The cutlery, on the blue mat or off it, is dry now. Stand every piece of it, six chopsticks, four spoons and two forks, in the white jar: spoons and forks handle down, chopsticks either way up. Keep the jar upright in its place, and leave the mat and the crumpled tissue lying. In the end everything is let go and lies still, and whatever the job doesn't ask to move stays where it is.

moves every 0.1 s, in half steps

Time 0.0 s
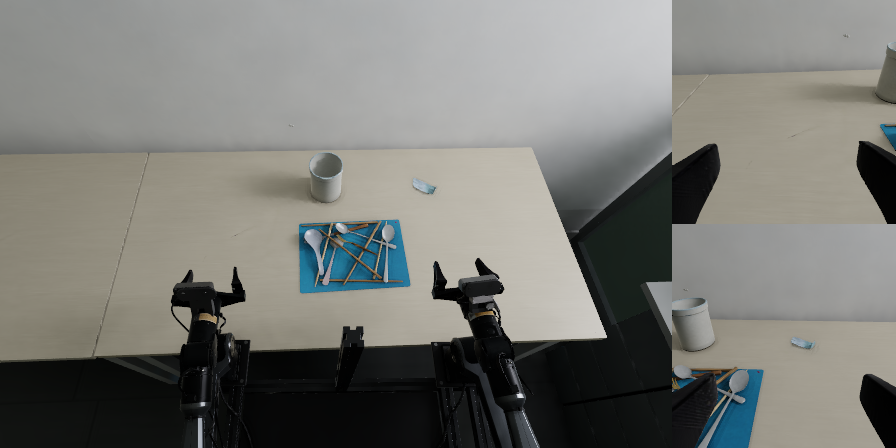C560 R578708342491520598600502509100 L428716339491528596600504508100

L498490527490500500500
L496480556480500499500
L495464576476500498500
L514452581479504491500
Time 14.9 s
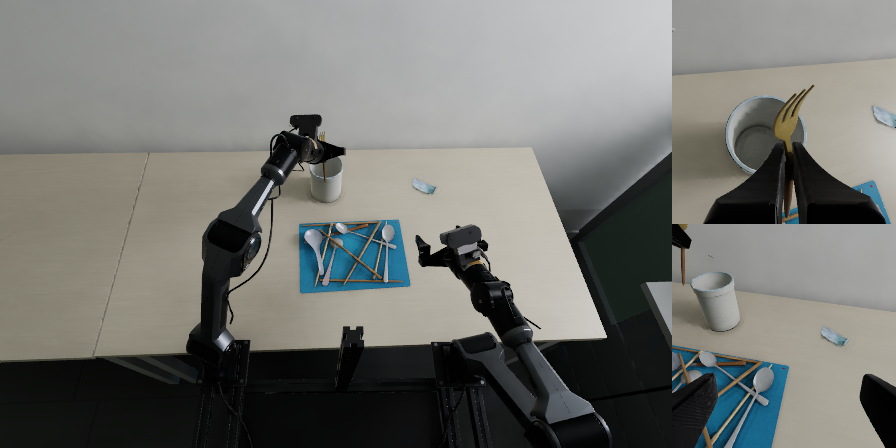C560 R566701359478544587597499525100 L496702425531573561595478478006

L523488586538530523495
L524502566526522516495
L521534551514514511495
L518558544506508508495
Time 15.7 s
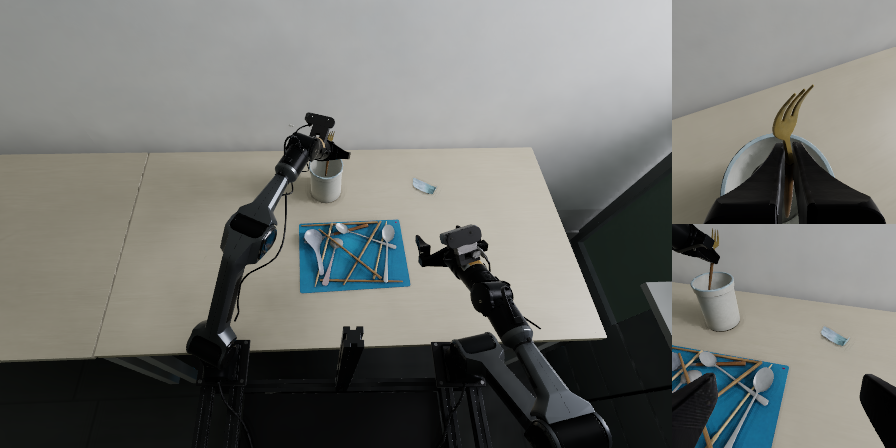C560 R566701359478544587597499525100 L500716438530572562593492464005

L507562514
L507556511497502503495
L507554511
L508550509499502502495
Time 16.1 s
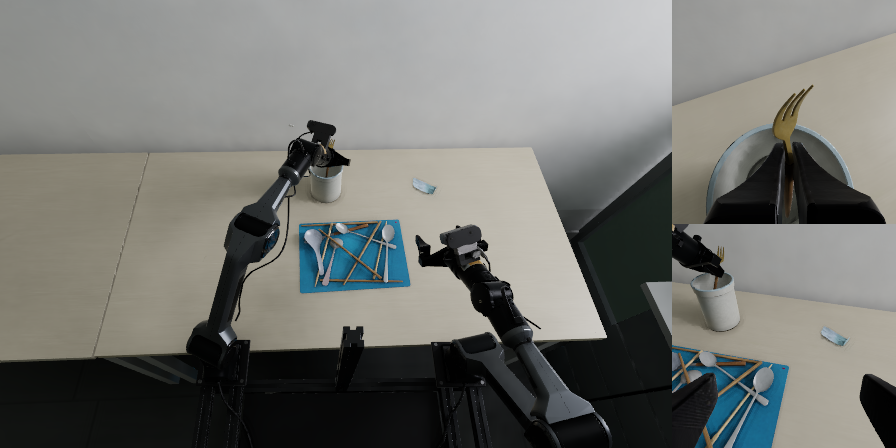C560 R566701359478544587597499525100 L500725439529575560593493464005

L506544508
L506540508500502503495
L506534508
L506530508502502501495
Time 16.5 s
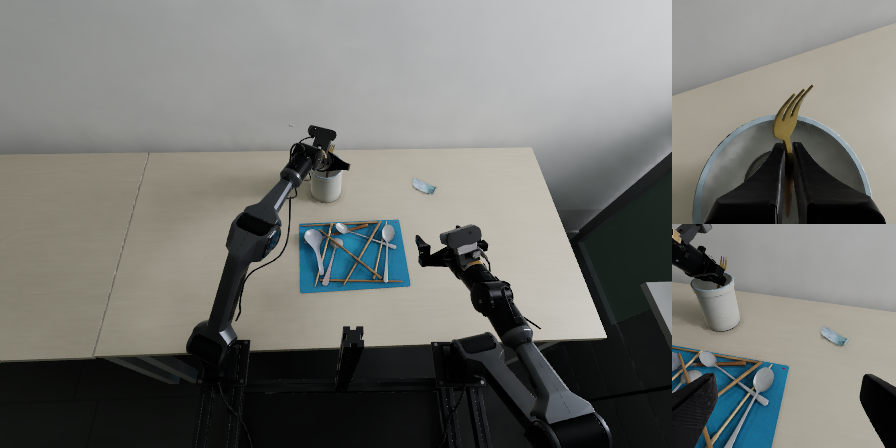C560 R566701359478544587597499525100 L500730439528577558593494464005

L506524508502502501495
L506524508
L506524508500502500495
L506516508
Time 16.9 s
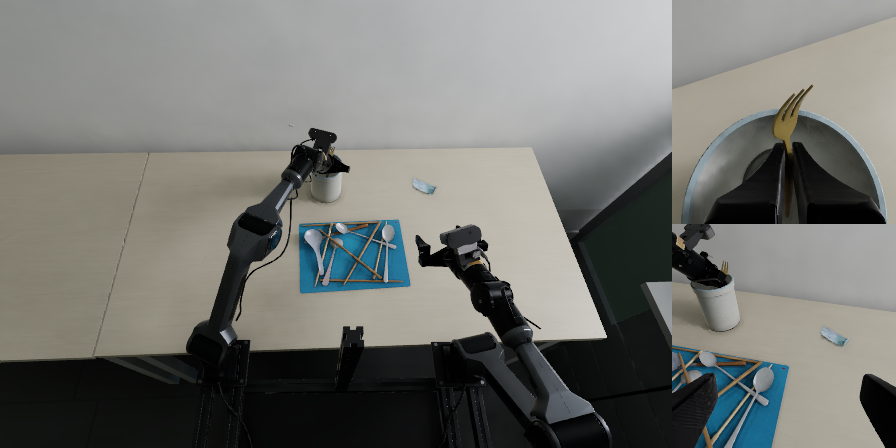C560 R566701359478544587597499525100 L500733439527577557593494464005

L506510508
L506506505
L506506505
L505508504
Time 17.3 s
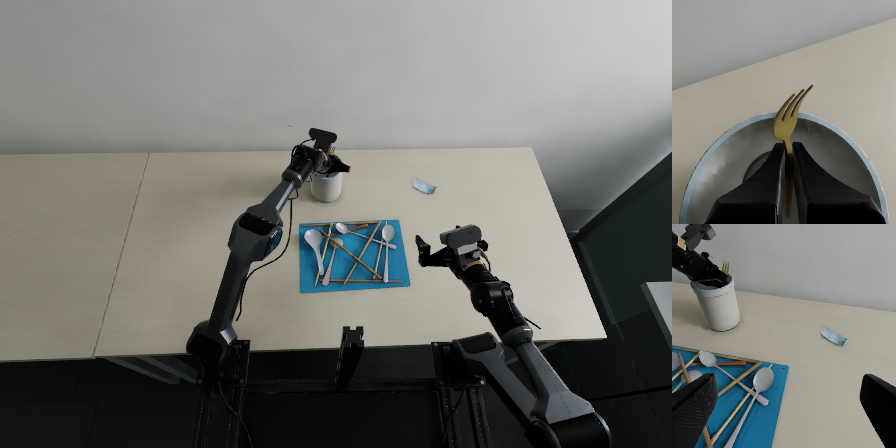C560 R566701359478544587597499525100 L500734440527577557593494464005

L505508504
L505506504
L505504504
L503504503
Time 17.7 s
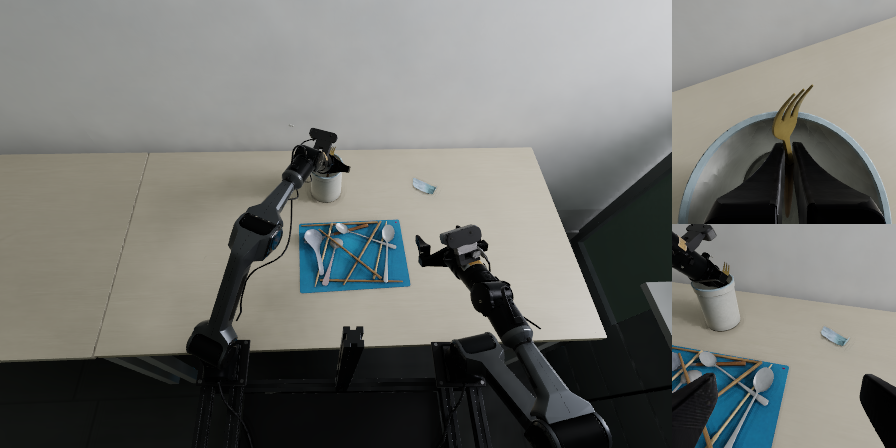C560 R566701359478544587597499525100 L501734440527577557593494463005

L502504501
L503504500
L501504498
L501504498
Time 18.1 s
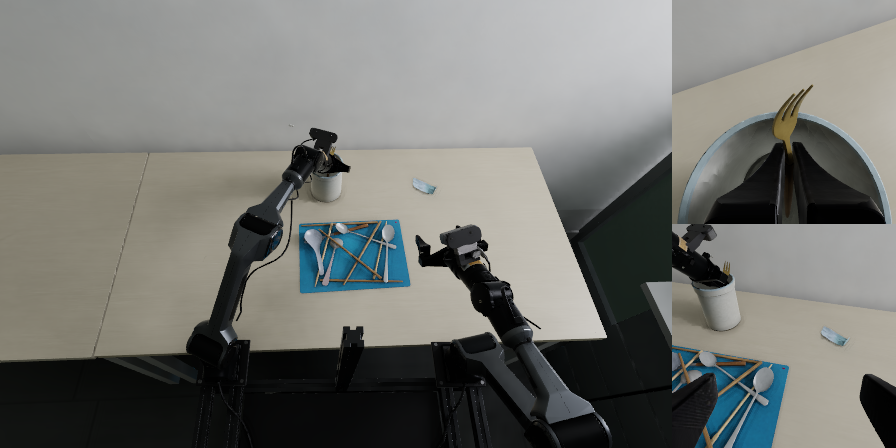C560 R566701359478544587597499525100 L501734440528577558593495463005

L500504497
L500504497
L500504497
hold
